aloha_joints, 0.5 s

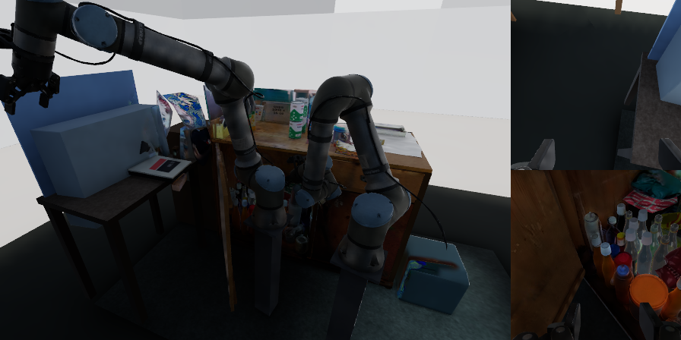R joints -15 -122 -145 45 91 11, 257 268 559, 19 73 -66, 92 -37 -15, 56. L joints 68 -105 -55 -86 72 40, -538 649 1045, -23 46 -86, 92 40 -3, 88. Camera -753 -248 1201, 74 50 -45, 56 -83 0
[1.186, -1.833, -0.959, -1.504, 1.251, 0.699, 1.00, -0.263, -2.122, -2.537, 0.779, 1.593, 0.188, 0.64]

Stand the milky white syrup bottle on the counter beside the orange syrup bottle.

[1.186, -1.833, -0.959, -1.504, 1.251, 0.699, 1.00, -0.421, -2.389, -2.282, 0.755, 1.713, 0.104, 0.64]
